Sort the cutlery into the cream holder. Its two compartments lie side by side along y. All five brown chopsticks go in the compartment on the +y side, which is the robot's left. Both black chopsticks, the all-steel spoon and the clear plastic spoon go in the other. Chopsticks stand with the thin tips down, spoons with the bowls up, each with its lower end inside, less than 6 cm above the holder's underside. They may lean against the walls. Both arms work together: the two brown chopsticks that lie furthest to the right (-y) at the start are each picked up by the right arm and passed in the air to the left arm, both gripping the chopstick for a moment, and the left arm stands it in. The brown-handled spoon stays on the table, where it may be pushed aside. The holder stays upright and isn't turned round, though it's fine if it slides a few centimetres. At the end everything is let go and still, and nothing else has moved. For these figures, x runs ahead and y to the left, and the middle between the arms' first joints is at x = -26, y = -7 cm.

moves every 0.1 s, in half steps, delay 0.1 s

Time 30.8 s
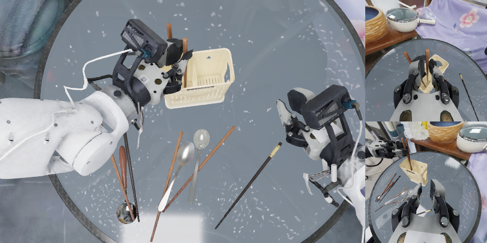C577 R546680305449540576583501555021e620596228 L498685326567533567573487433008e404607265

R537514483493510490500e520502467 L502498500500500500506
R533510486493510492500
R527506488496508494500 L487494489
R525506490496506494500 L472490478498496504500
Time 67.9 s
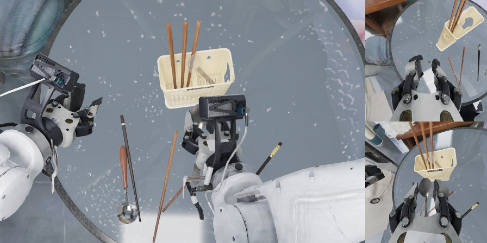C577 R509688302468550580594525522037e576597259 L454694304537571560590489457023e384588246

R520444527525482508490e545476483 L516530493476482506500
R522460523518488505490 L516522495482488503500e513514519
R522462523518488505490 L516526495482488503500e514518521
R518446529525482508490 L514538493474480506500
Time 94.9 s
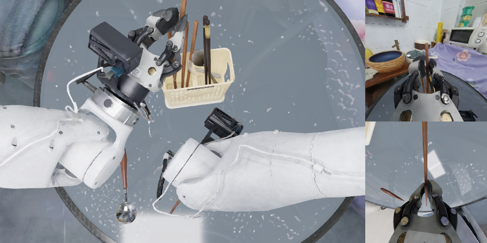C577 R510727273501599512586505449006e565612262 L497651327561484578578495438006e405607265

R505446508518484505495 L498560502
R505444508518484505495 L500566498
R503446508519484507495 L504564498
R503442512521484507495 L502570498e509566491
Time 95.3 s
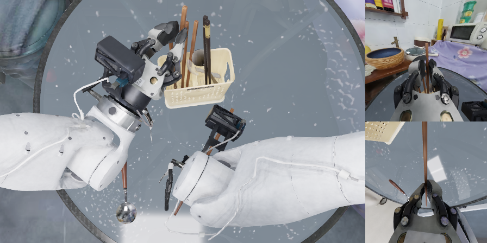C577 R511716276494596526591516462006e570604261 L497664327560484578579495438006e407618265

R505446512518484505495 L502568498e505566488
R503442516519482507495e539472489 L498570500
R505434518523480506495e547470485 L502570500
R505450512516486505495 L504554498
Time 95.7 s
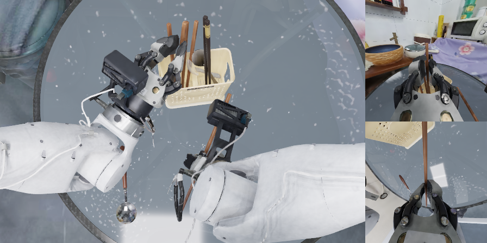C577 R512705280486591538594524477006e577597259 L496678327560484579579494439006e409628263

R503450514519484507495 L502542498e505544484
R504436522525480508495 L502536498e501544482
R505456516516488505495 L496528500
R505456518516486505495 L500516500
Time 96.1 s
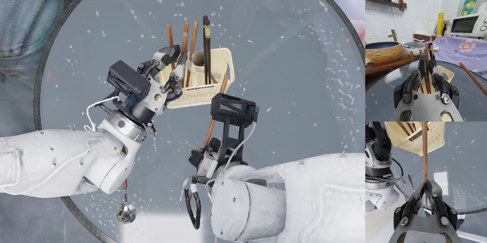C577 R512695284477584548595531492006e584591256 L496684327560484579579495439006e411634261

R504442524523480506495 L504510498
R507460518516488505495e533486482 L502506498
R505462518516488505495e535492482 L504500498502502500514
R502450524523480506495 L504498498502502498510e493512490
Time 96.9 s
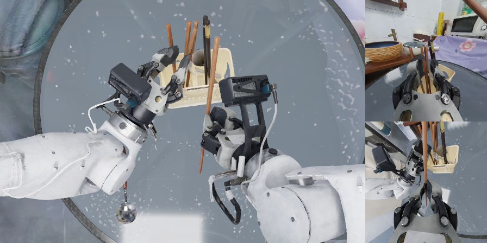C577 R511675296453562562588537530006e595583247 L496685326560485578578494438015e408634260

R503462538525482508495e527502482 L478456475485506511500
R503470536523484506495e523508488 L482438477483508511500
R502478528518488505495 L487436481484508507500e439432482
R502484526516488505495 L491434487486506507500e444438476
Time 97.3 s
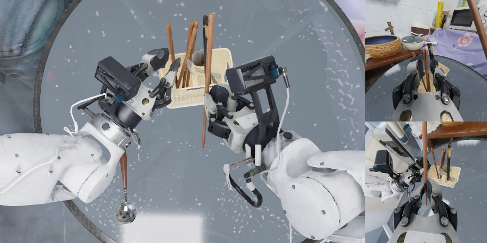C577 R509667304440547565580534549006e599583245 L491675321565502576576492435015e396620257

R498482528519484507495 L495426492485506509500
R500486530518488505495 L500422496488506507500
R498490530520488505495 L498424496488504507521
R492490531523482506495 L498428494487504509521
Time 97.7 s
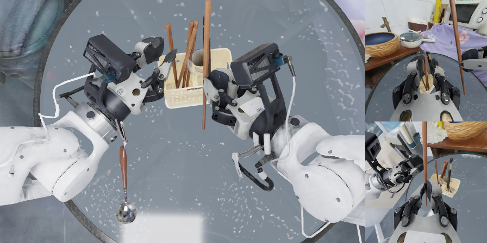C577 R507663311430534563572529563006e599585246 L490662320566515573575490434027e387608252

R494496526516486505495 L500434496490504505513
R492502531519486507495e497534516 L498436494490504505500e469470464
R486502531523482508495e493542521 L496438494488504507500e469474460
R494506525514490505495 L498444498494502502500
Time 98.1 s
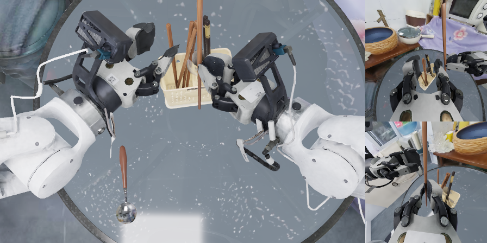C577 R505662317422522559563522575006e597590249 L489651319567525570574488434034e382601246

R488508523516488505495 L498456496494502502500
R482506525521484507495 L497464492492502505500
R486512525516488505495 L498460494496502502500
R487512519514490503495 L500472496498502502500
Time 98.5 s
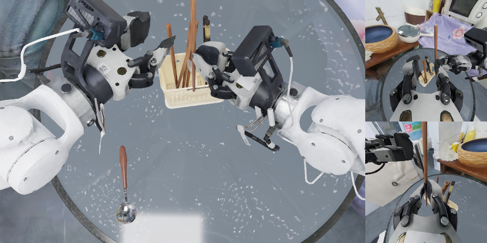C577 R502663322416513553554514583006e594596252 L488645318567530568574487434034e379598242

R487512513512492503495 L500484498
R491512511508494503495 L502488498498502500500
R491510509506494504495 L502490496
R491506511506494504495 L500488498
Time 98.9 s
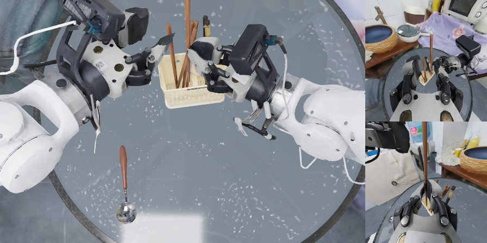C577 R500664324413508549550510586006e590601255 L488643317567531568573487433034e379597240

R491506509508494501495 L500492498498500500500
R491508509508494501495 L502492498
R494506504e498520502 L502492498
Re506512500 L500494498
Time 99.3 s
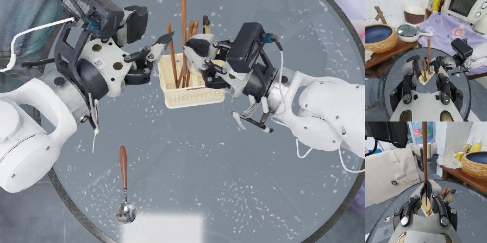C577 R498665325412505546547507588006e589604256 L488642317567532567573487433034e378596240

hold
hold
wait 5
L515506513
L526512524
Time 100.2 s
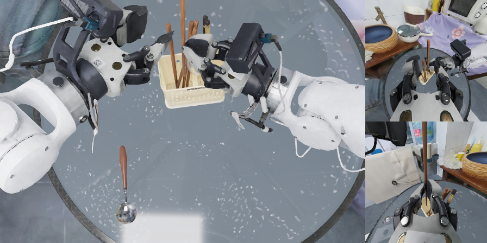C577 R498665325412505547547507588006e589605256 L490642318567532567573486433034e380596242

L528514526
L519512521
L515508517500500500495
L513506515500500500495
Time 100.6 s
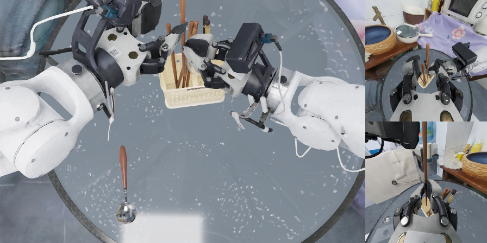C577 R498665325412505547547507588006e589605256 L493644322567532567573486433034e383596247

L513506513
L511506511
L509506509
L511504509500500500491
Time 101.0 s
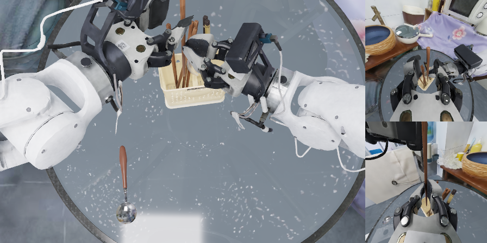C577 R498665325412505547547507588006e589605256 L495644324567532567573487433031e386596250

L511504509500500500491
L507504508500500500494
L502504504500500500476
L502502500500500500477
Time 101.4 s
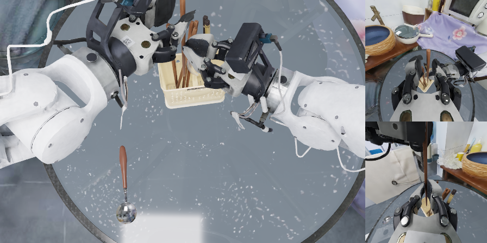C577 R498665325412505547547507588006e589605256 L496645326567532567573487433011e387596251

L502502500500500500489
L500502502500500500493
L500502500500500500494
L500502500500500500494
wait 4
R500500500500500500517
R500498500500500500517
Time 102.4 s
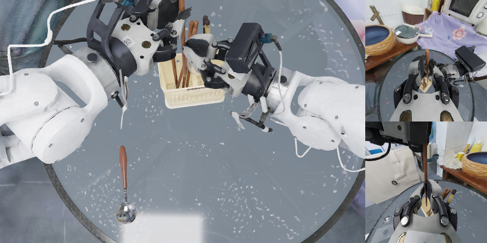C577 R498665325412505547547507588008e589605256 L497645326567532567573486433007e387596251

R500500500500500500513
R502500500
R520500493500506498500
R535500486498512496500
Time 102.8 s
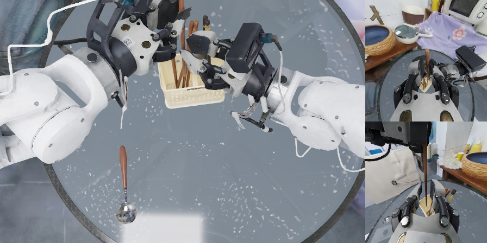C577 R501665325413505549550506587021e592603254 L497645326567532567573486433007e387597251

R552502476496518494500 L500516502
R562504472495520492500 L500532502
R562506472495520492500e559488460 L500542498
R562508474495520492500e559494458 L500556498
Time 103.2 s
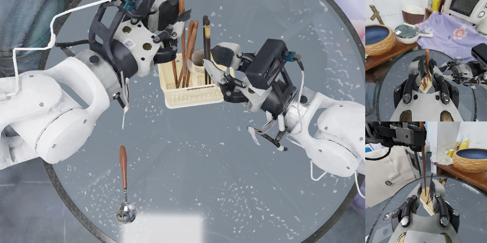C577 R512667320421511560561505579021e600600249 L497650326567531567573487433007e388598253

R564506473494522494500 L500570500
R555506478494518494500 L498570498
R551508480496516494540 L500568498e509540509
R553510482496516494540 L500572498e511546509
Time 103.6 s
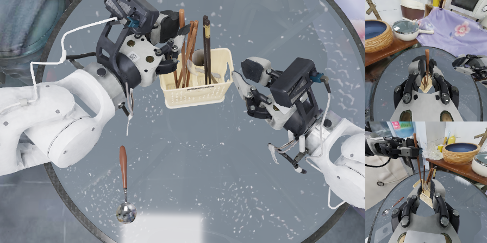C577 R524668315430516570571505570034e609599242 L497662326567531567573487433007e391604255

R549510483496514494535 L500570498
R549510483495516492517e535502459 L500568498
R553510480493518492507e539504455 L500572498
R539506485496512496500 L498558496
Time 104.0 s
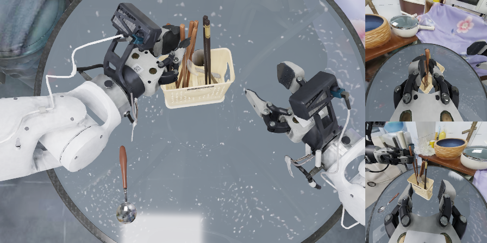C577 R536670311441522577580503560069e615598234 L497677326567531567573487433007e394612257

R539506487498510494500 L498546498
R549510485495514492500 L500540500e506532500
R551510482493514492500 L500534498e504528498
R547510485496514494500 L500522498
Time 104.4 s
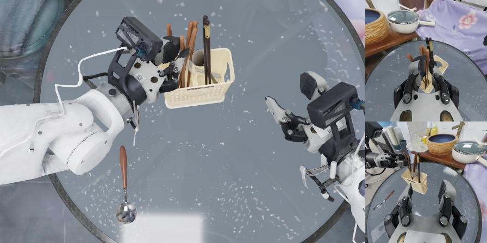C577 R546672308449527582585501552069e620598227 L496685326567532567573487433007e395616258

R541506487496512494500e523504462 L502506500500500500514
R535504488495510492500e521502462 L502500500500500500510
R530500492498508494500 L500496500500500500506
R526502492498506496500 L500496500
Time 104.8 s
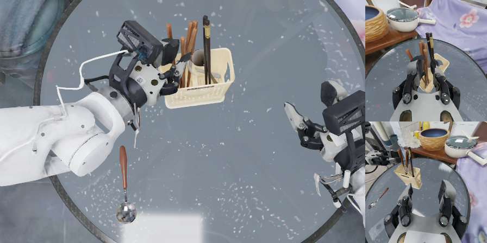C577 R553673305456531584588498547069e623597222 L497685326567532567573487433015e395617258

R524502492498506496500 L487492491
R520502493498506496500 L475488482500498502500
R514500495498504496500 L454486473500496504500
R512500495498504496500 L441486466500494506500
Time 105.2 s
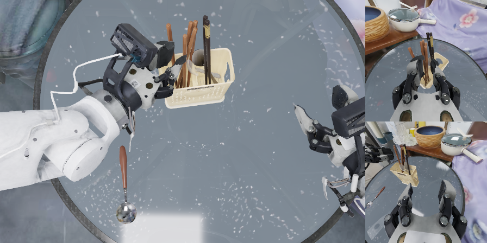C577 R557673304460534585590496543069e625597219 L490683321565533568574488434015e390615254

R508500497 L446488472500494506500
R506502496 L446488476500496504500
R506502498 L434488481502494506500
R506500498498502500500 L426490481500494506500e451490437
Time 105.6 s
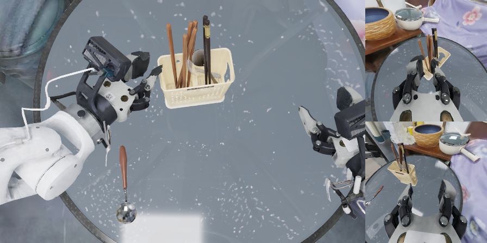C577 R558673303461534586590496542069e625596218 L478680316562535571577492437015e382612245

L457494487e469498456
L455492491500494502540
R502502498 L445490486502496504540
R504502498 L435492487500494504540
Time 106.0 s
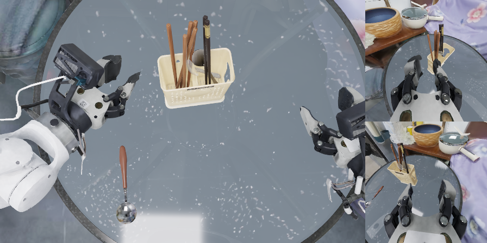C577 R559673303462535586591496542069e625596217 L467679314559536573579495439052e376610236

L453496489498496504523
L465494490500496502511
L469492492
L471496492500498502500
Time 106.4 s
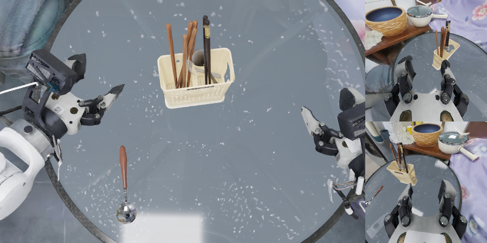C577 R559673303462535586591496542069e625596217 L461678312557536574580496441068e372608229

L475496494
L481496493
L484496495
L486498495
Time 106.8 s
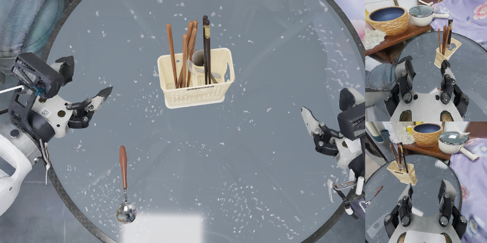C577 R559673303462535586591496542069e625596217 L456677311556537574581497441068e370607224

L486498497500498502500
L486498495
L488498497
L494500498
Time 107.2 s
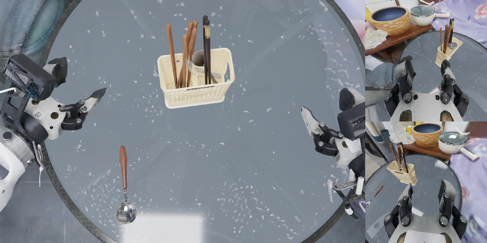C577 R559673303462535586591496542069e625596217 L454677310555537575581497442068e370606222

hold
hold
hold
hold
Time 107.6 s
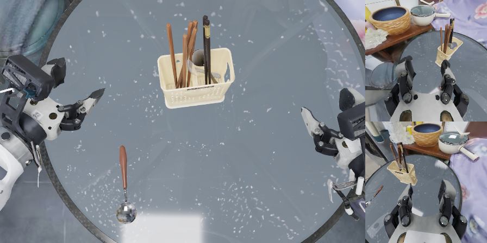C577 R559673303462535586591496542069e625596217 L454677310555537575581497442068e370606221

hold
hold
hold
hold
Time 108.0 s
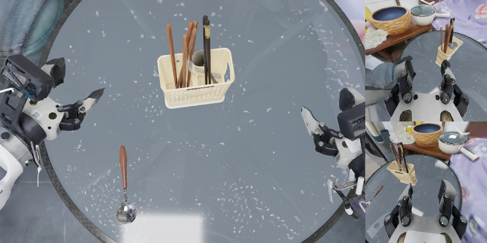C577 R559673303462535586591496542069e625596217 L454677310555537575581497442068e369606221

hold
hold
hold
hold
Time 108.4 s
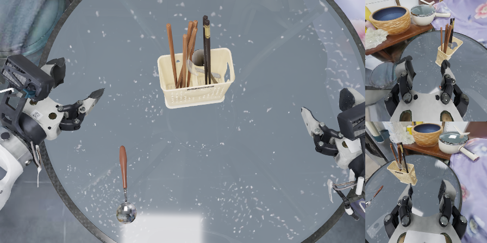C577 R559673303462535586591496542069e625596217 L454677310555537575581497442068e369606221

done
